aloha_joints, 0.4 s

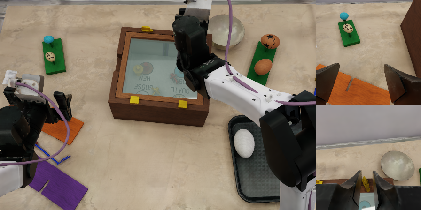R joints 32 117 82 18 37 11, 538 -91 166, 96 -12 -24, -12 -99 0, 22. L joints 1 80 16 49 8 2, 362 290 95, 96 -11 -26, -12 -99 0, 90. Camera 0 2 855, 40 0 -92, -1 -100 0
[0.013, 1.399, 0.282, 0.859, 0.135, 0.033, 1.00, 0.559, 2.048, 1.431, 0.322, 0.648, 0.184, 0.24]

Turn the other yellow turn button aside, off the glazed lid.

[0.013, 1.399, 0.282, 0.859, 0.135, 0.033, 1.00, 0.563, 2.045, 1.426, 0.332, 0.621, 0.174, 0.24]
